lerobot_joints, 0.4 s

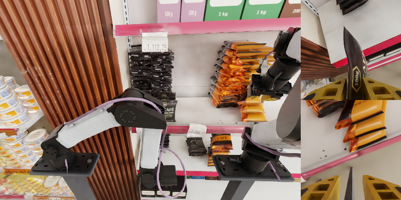R joints -30 45 46 -62 -5 -8, 176 -393 548, 47 -17 -87, -35 -94 0, 26. L joints -88 153 57 10 -45 -63, 124 14 180, 71 -2 -71, -29 -92 -26, 17. Camera -271 -15 801, 86 6 -50, 5 -100 -4
{"right_j1.pos": -29.6, "right_j2.pos": 44.7, "right_j3.pos": 46.4, "right_j4.pos": -61.9, "right_j5.pos": -5.1, "right_j6.pos": -8.0, "right_grip.pos": 27, "left_j1.pos": -88.4, "left_j2.pos": 153.0, "left_j3.pos": 56.8, "left_j4.pos": 9.9, "left_j5.pos": -45.1, "left_j6.pos": -63.4, "left_grip.pos": 18}

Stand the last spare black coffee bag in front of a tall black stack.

{"right_j1.pos": -29.6, "right_j2.pos": 44.7, "right_j3.pos": 46.4, "right_j4.pos": -61.9, "right_j5.pos": -5.1, "right_j6.pos": -8.0, "right_grip.pos": 27, "left_j1.pos": -89.6, "left_j2.pos": 118.3, "left_j3.pos": 42.0, "left_j4.pos": -2.6, "left_j5.pos": -29.0, "left_j6.pos": -41.2, "left_grip.pos": 0}
